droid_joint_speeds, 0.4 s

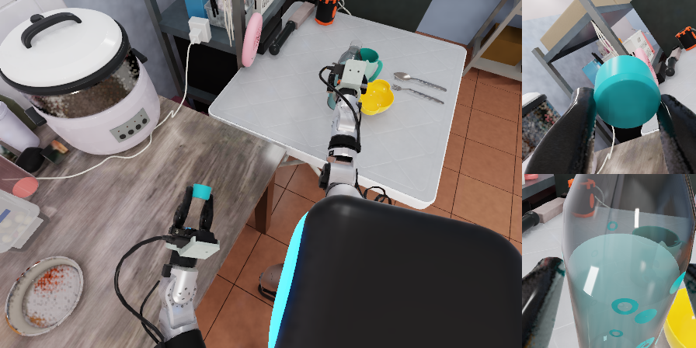R joints -9 -51 -84 36 1 17 -3, 39 -643 170, 6 -100 -8, -100 -6 1, 67. L joints -53 15 -56 29 -14 -42 -14, 279 -143 222, 8 -96 26, -74 -23 -63, 33. Camera 104 26 697, 14 -46 -88, -96 -28 0

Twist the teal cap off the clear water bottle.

[0.01, -0.24, 0.00, 0.98, 0.01, -0.75, 0.04, 0.67, 0.00, 0.00, 0.00, 0.00, 0.00, 0.00, 0.00, 1.00]
